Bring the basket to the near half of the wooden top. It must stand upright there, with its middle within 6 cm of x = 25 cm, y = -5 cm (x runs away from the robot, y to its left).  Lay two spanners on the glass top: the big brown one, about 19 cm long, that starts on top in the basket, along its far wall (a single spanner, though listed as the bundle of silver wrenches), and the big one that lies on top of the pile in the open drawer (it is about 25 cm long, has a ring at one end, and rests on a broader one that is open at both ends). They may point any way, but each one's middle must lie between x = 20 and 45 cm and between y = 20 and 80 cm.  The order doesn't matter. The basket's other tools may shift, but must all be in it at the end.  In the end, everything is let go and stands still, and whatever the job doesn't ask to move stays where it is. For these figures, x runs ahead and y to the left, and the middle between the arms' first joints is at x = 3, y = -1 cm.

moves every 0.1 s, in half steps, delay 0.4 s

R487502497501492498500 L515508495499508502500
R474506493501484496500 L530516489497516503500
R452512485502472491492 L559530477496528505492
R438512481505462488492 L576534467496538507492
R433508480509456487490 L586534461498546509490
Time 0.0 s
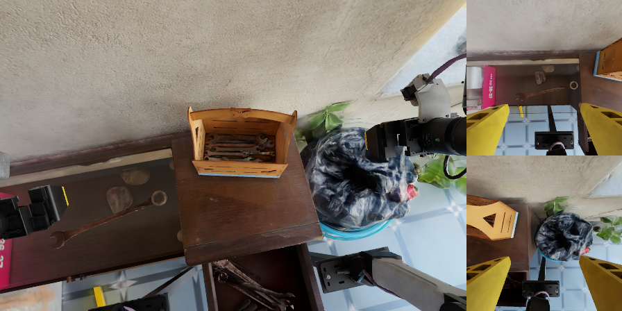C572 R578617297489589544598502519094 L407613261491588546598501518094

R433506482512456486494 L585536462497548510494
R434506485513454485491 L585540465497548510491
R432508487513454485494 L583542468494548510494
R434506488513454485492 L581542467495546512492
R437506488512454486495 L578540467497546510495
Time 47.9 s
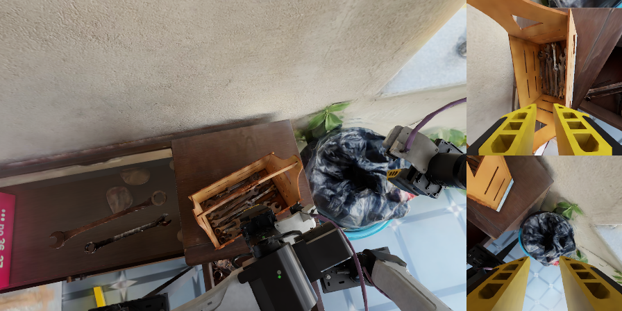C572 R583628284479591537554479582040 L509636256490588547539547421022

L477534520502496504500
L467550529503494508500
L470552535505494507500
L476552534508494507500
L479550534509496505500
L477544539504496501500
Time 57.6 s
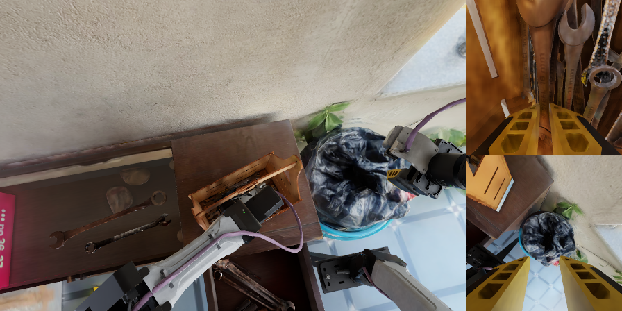C572 R583628284479591537554479582040 L492681272476588542541548423012

L526370509522506487490
L524366497520506486490
L528368489516508485490
L532378475517508486490
L533388465518506489490
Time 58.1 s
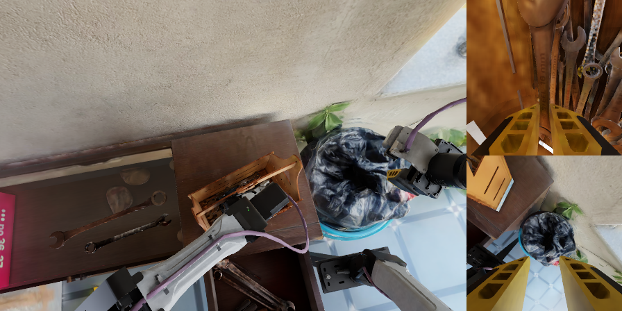C572 R583628284479591537554479582040 L493674272476588541540547421012

L532394459522506490490
L531396458523504491490
L530390459522502490490
L525380471523500488490
L522372474518498482490
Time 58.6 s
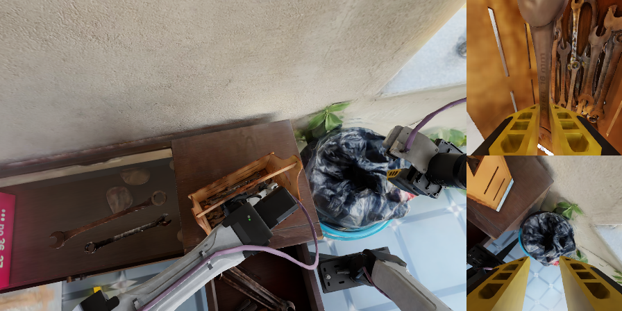C572 R583628284479591537554479582040 L497663268481588543539547421012

L520372470514500480490
L518374463505500475490
L518378455501500472490
L520384440496502470490
L520386428494502471490
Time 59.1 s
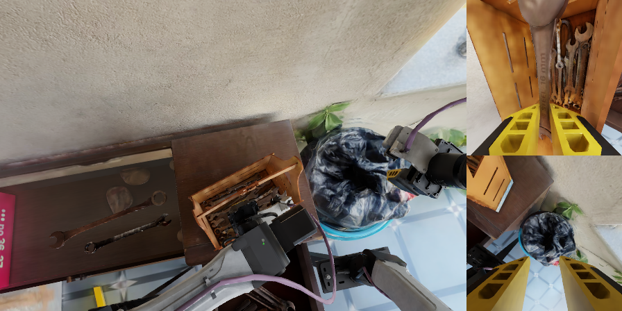C572 R583628284479591537554479582040 L503654261484588544537547420012

L509406431498500475490
L497424445503498481490
L485440459506496487490
L484450470509496489490
L485456474511498491490
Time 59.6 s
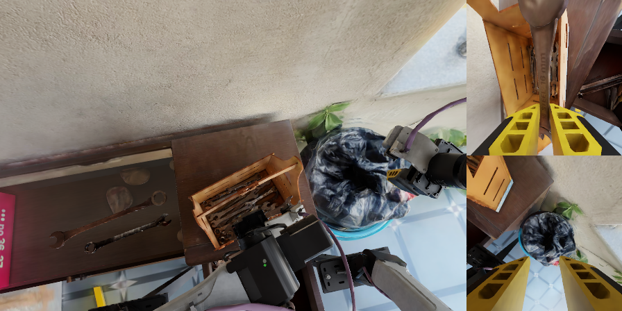C572 R583628284479591537554479582040 L508642252495593536541535416012

L485454477512498492490
L488450477513498490490
L489450480513498488490
L489450485515498489490
L489448491515498489490
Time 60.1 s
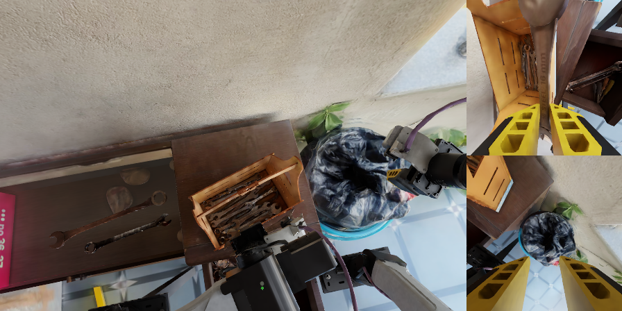C572 R583628284479591537554479582040 L507641245497595532542530415012

L495448496515500489490
L494448498515500489490
L494448498515500489490
L494448498515500489490
L494448498515500489490
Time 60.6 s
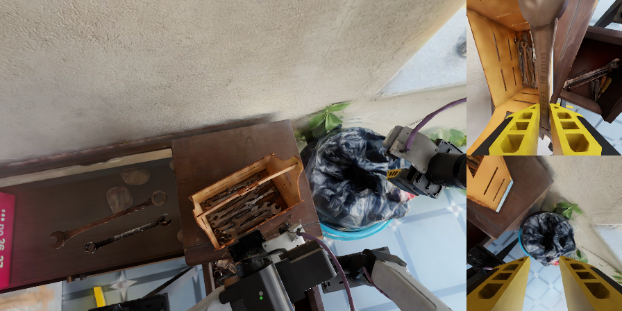C572 R583628284479591537554479582040 L506641243496595531543529415012

L494448498515500489490
L494448498515500489490
L496452499515500489490
L496464505512500492490
L499480507508498497490
L503492508506498500490
L503494508506498500490
L505494510506500500490
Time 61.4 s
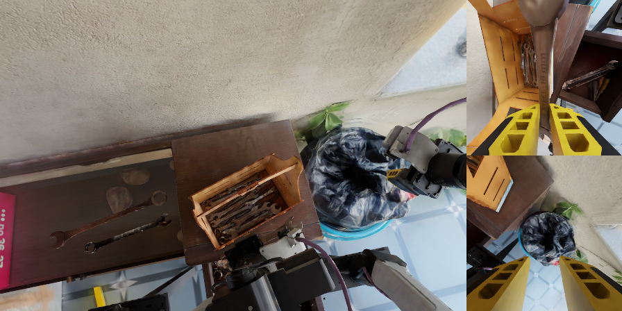C572 R583628284479591537554479582040 L505636241501594534544530415012

L506494508
L506494508
L506494508
L506494508
L506494508
L506496508
L506498505
L503500503
hold
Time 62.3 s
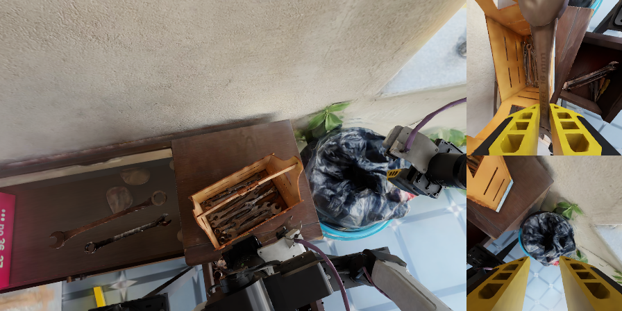C572 R583628284479591537554479582040 L504635241501594535545531416012

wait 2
L503502500
L502502501
L502504501
L502504501
L502504501
L502504501
L481506492
L460506479
L422510459496500502490
L395506444
L380502437494498495490
L377506434492498493490
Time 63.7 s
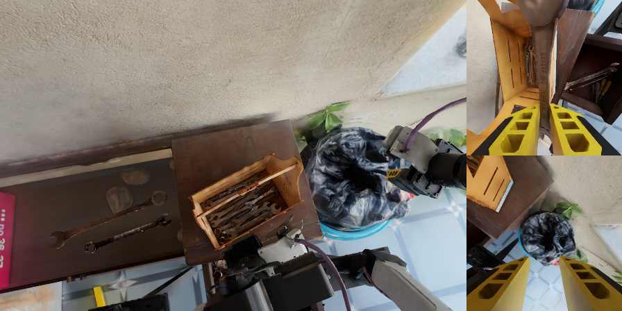C572 R583628284479591537554479582040 L504634241501593537544533417012

L377514434491498495490
L377522431489498498490
L371532447487498502490
L367540465488498505490
L373552504487500510490
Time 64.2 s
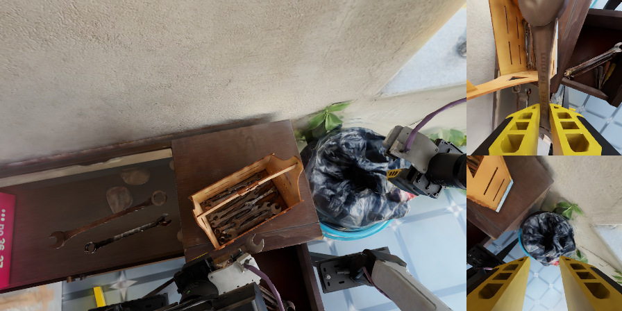C572 R583628284479591537554479582040 L482634231503593537545532416012

L379560536488506511490
L400566564488512514490
L424566580491526511490
L443564594493534505490
L450564605496538502490
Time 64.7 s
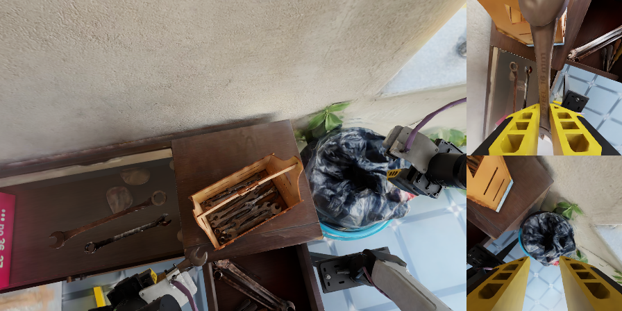C572 R583628284479591537554479582040 L455638226502594534551529419012

L449564612500538500490
L448562616503536500490
L444560621507532498490
L441558621507528498490
L436558621510526498490
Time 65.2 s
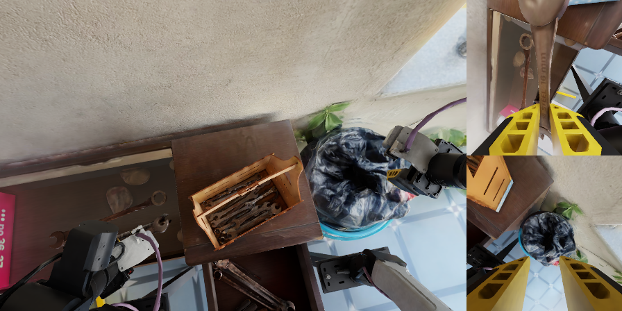C572 R583628284479591537554479582040 L433649241491596527551528419012

L434556623510522498490
L436544624514520499490
L437538623516518500490
L450546602514516499490
L461558580513514498490
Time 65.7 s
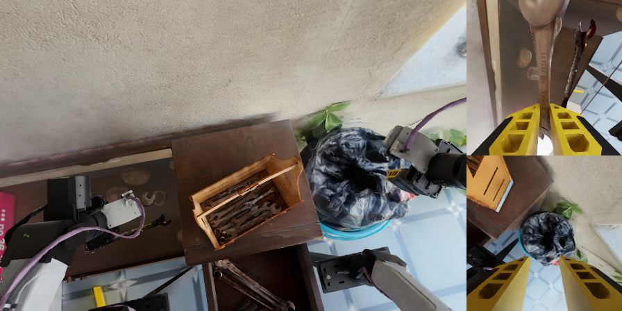C572 R583628284479591537554479582040 L418663260489597522543524413012

L483566551510512495490
L495568533509510492490
L506564518508506491490
L509564508505504491490
L509556505503504490490
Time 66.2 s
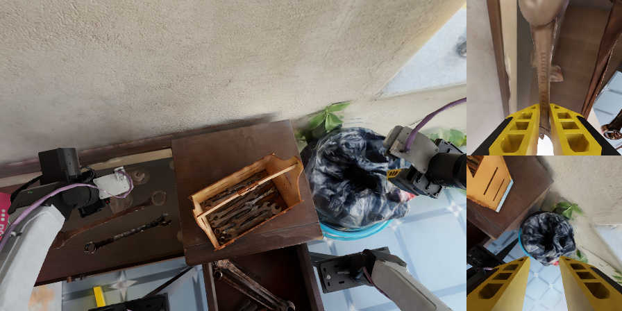C572 R583628284479591537554479582040 L405673278487596525537528411012

L509548505503504490490
L510536503503504490490
L511528499503504490490
L511522496501504490490
L512522495501504490490
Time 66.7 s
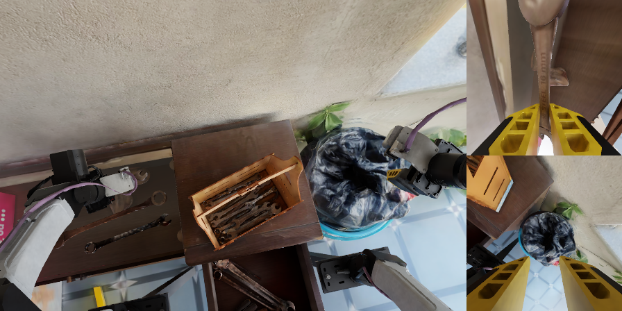C572 R583628284479591537554479582040 L404682281487595527535530411012

L511520493499504489490
L511520493499504489490
L512520492499504489490
L512522492499502489490
L512522492499502489490
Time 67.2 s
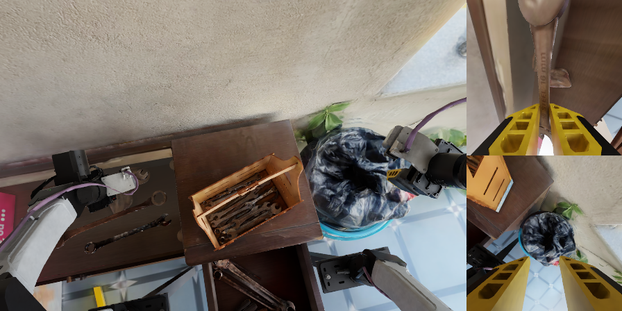C572 R583628284479591537554479582040 L404683282486595529534532412012

L512520492499502489490
L512522492499504489490
L512522492499504489490
L512522492499504489490
L512522492499502489490
L512522492499502489490
L512518492498502490490
L510516495499502492490
L508516494499502492490
L508516494498502493490
L508516494498502493490
L508516494498502493490
L508516494498502493521
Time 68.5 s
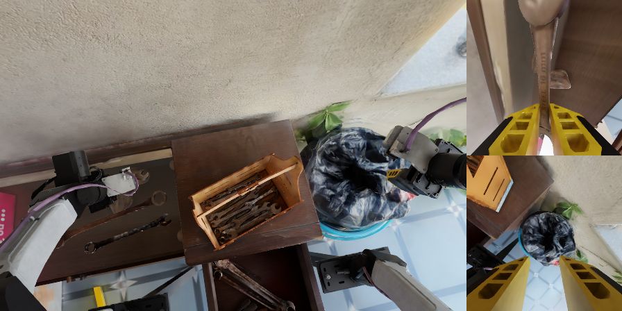C572 R583628284479591537554479582040 L404684281488595529534532412012

L508514494498502493521
L508516494498502493517
L508516491498502493500
L506516490497502495500
L508516488495502493500
L507496482494502495500
L510476477494500495500
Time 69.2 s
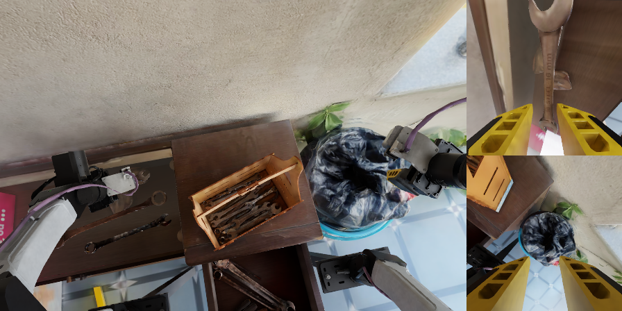C572 R583628284479591537554479582040 L405684282489595530534532412031

L512438465495500496500
L513398461
L513372461
L514372459
L517402443494500495500
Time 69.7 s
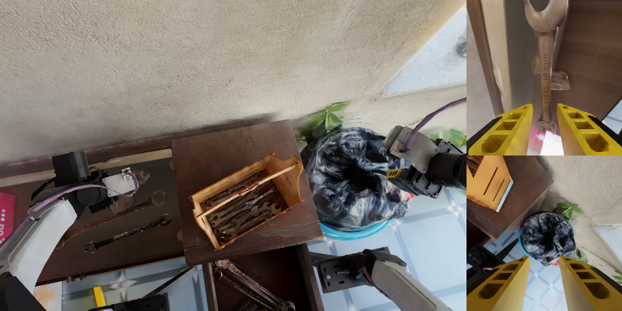C572 R583628284479591537554479582040 L405683281489595529534531411031

L520428430488500492500
L521466423488502492500
L520488425490502494500
L518502439492502493500
L516514448491502495500
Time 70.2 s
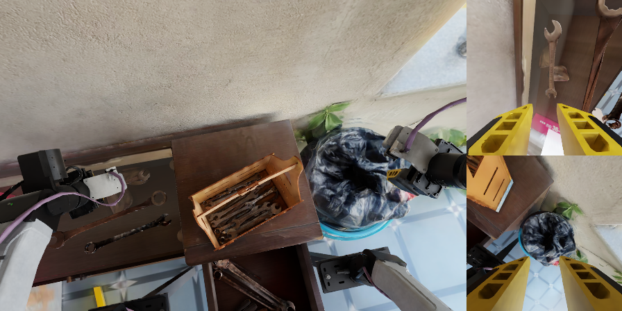C572 R583628284479591537554479582040 L406661276488593533534535413031

L513514466494502495500
L510510477495500496500
L507504485
L506502487
L506502487
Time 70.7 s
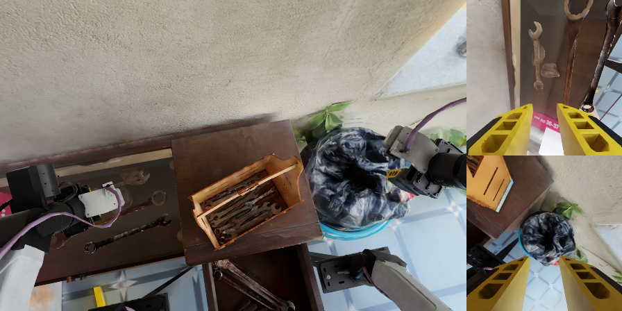C572 R583628284479591537554479582040 L408657266489595530534532412031

L506502487
L506502487
L506502487
L506502487
L505504491
L504504495
L503502497
hold
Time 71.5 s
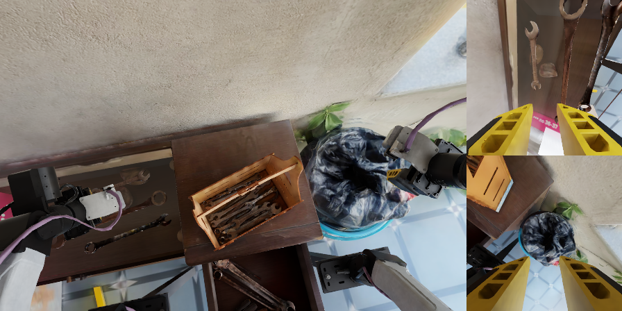C572 R583628284479591537554479582040 L409658265489595530534531411031

hold
hold
hold
hold
hold
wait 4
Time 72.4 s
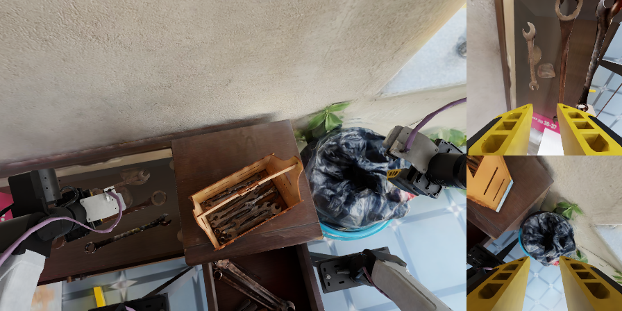C572 R583628284479591537554479582040 L409658264490595529534530411031

hold
hold
hold
hold
hold
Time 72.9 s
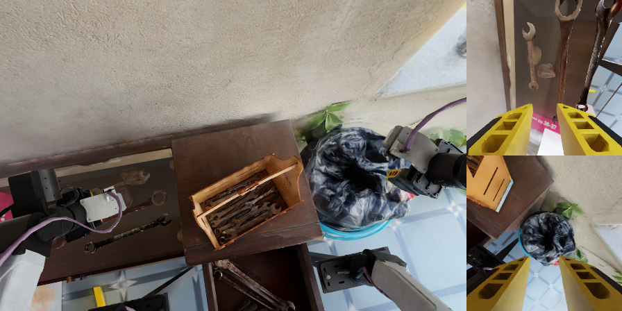C572 R583628284479591537554479582040 L409658264491595529535530411031

done
